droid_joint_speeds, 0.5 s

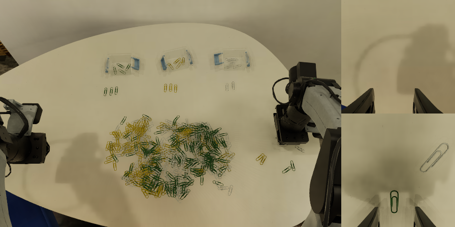R joints -6 110 73 -53 -1 82, 340 -267 22, 1 1 -100, -100 -2 -1, 33. L joints 30 79 62 -56 9 28, 265 349 129, 33 -1 -94, 0 -100 0, 39. Camera 3 -5 853, 44 4 -90, 2 -100 -4

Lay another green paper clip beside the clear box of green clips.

[0.00, 0.02, -0.04, 0.06, 0.00, 0.00, 0.65, 0.00, 0.00, 0.00, 0.00, 0.00, 0.00, 0.59]
